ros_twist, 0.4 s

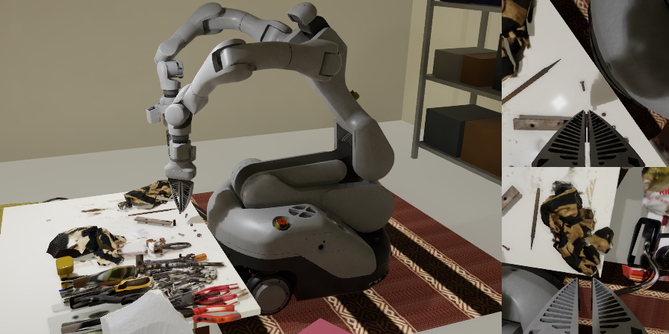R 429 -244 143, 0 0 -100, 25 -97 0, 21. L 444 52 59, 2 0 -100, -86 51 -2, 3. Base. Camera 670 1800 844, -24 -91 -34, -97 26 0

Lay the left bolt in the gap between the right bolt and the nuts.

right_twist: {linear: {x: 0.000, y: 0.000, z: 0.000}, angular: {x: 0.00, y: 0.00, z: 0.00}}
right_gripper: {position: 0.023}
left_twist: {linear: {x: -0.056, y: -0.025, z: -0.039}, angular: {x: 0.01, y: 0.04, z: 0.09}}
left_gripper: {position: 0.000}
cmd_vel: {linear: {x: 0.000, y: 0.000}, angular: {z: 0.000}}
